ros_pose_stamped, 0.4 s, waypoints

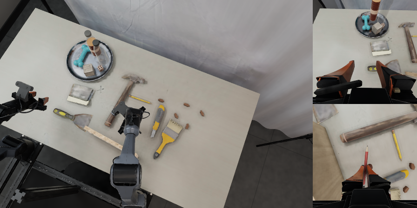R 313 -128 81, 3 18 -98, 94 -34 -3, 6. L 240 295 163, 60 -1 -80, -1 -100 0, 60. Camera 117 -346 1242, 27 12 -96, 40 -92 0
right_pose: {position: {x: 0.3128, y: -0.1283, z: 0.0811}, orientation: {x: -0.816, y: -0.571, z: -0.065, w: 0.063}}
right_gripper: {position: 0.0058}
left_pose: {position: {x: 0.2400, y: 0.2945, z: 0.1628}, orientation: {x: 0.949, y: -0.002, z: 0.315, w: 0.003}}
left_gripper: {position: 0.0600}

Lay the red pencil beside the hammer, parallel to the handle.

right_pose: {position: {x: 0.3604, y: -0.0304, z: 0.0750}, orientation: {x: -0.958, y: -0.281, z: -0.041, w: 0.031}}
right_gripper: {position: 0.0000}
left_gripper: {position: 0.0602}
